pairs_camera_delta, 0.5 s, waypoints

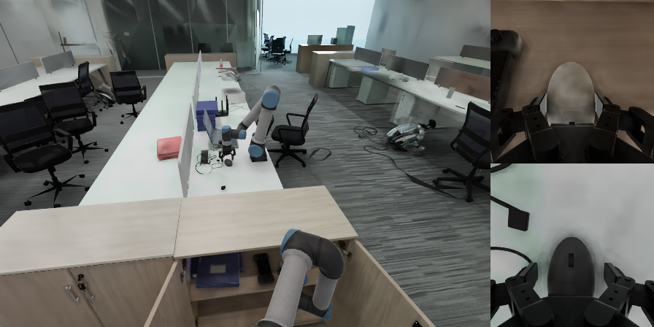R -149 -28 2050, 0 85 53, 92 -21 34, 80. L 244 637 1472, -9 26 96, 99 -7 11, 58. Camera 1342, 0 -85 -53

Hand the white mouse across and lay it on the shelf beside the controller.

R: position x=+1 y=+2 z=+0 rotation rx=+0.0 ry=+0.4 rz=+0.3 grip=-40 | L: position x=+0 y=+1 z=-2 rotation rx=+0.1 ry=-0.4 rz=-0.3 grip=+22
